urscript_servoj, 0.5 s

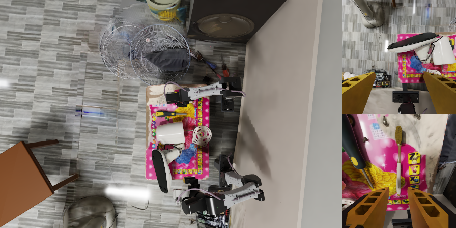R joints 8 98 64 -56 1 14, 293 -196 62, 1 -1 -100, -9 -100 1, 34. L joints 13 77 97 -84 6 11, 274 288 310, 45 1 -90, 1 -100 -1, 94. Camera 357 -47 1529, 0 -4 -100, -100 -4 0
servoj([0.1435, 1.7101, 1.1176, -0.9724, 0.0170, 0.2446]) # right
rq_move(163) # right
servoj([0.2263, 1.3481, 1.6991, -1.4684, 0.0976, 0.1997]) # left
rq_move(0) # left

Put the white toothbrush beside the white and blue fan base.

servoj([0.1417, 1.7267, 1.0956, -0.9354, 0.0086, 0.2482]) # right
